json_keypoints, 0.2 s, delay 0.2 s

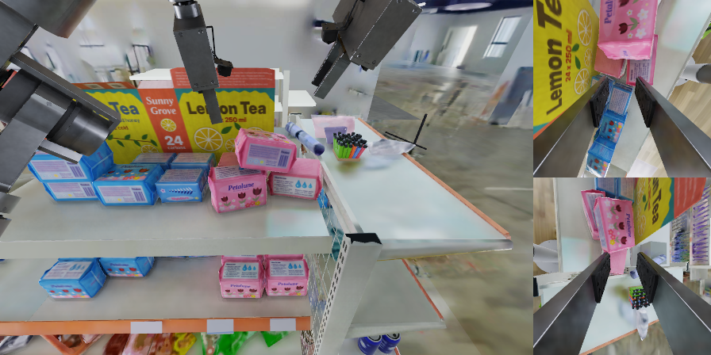R 523 -110 648, 35 37 -86, 93 -2 37, 31. L 525 111 594, 27 -6 -96, -94 -25 -24, 31. Base. Head 0 33. Camera 55 0 732, 84 0 -55, 0 -100 0
{"right": {"points": [480.3, -154.4, 751.6, 498.9, -110.0, 638.8, 546.1, -110.8, 657.7]}, "left": {"points": [492.7, 118.4, 709.1, 500.6, 104.9, 587.4, 548.7, 117.8, 599.9]}, "base": [0.0, 0.0, 0.000], "head": [0.000, 0.576]}

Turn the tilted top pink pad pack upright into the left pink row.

{"right": {"points": [499.2, -163.7, 719.8, 510.1, -111.0, 609.7, 557.4, -108.6, 627.0]}, "left": {"points": [491.4, 109.1, 706.8, 499.9, 95.5, 585.3, 547.1, 107.7, 597.6]}, "base": [0.7, -0.4, 0.000]}
